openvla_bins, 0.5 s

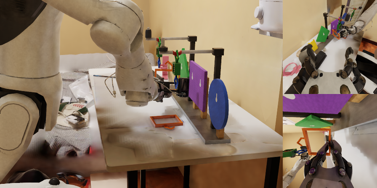R 96 -16 1318, 46 -1 89, -4 100 3, 6. L -46 -280 1500, 68 42 -60, -71 19 -68, 99. Camera 445, 0 -96 -29

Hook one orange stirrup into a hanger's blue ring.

114 127 129 128 128 128 0 128 128 128 128 128 128 213
